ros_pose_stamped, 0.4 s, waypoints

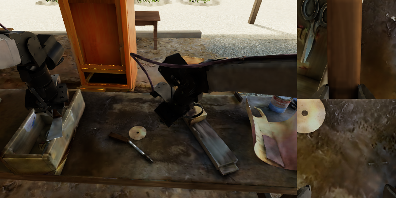R 357 -55 132, 40 21 -89, 64 -76 11, 59. L 323 298 182, 23 12 -97, 34 -94 -3, 22. Camera -83 13 558, 78 0 -62, 0 -100 0
right_pose: {position: {x: 0.3568, y: -0.0549, z: 0.1325}, orientation: {x: -0.910, y: -0.344, z: -0.229, w: 0.027}}
right_gripper: {position: 0.0586}
left_pose: {position: {x: 0.3227, y: 0.2979, z: 0.1823}, orientation: {x: -0.977, y: -0.170, z: -0.125, w: 0.038}}
left_gripper: {position: 0.0220}

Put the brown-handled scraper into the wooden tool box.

right_pose: {position: {x: 0.3594, y: 0.0712, z: 0.1041}, orientation: {x: -0.843, y: -0.508, z: -0.170, w: 0.058}}
right_gripper: {position: 0.0574}
left_pose: {position: {x: 0.3363, y: 0.3673, z: 0.1721}, orientation: {x: -0.987, y: -0.007, z: -0.159, w: 0.027}}
left_gripper: {position: 0.0000}
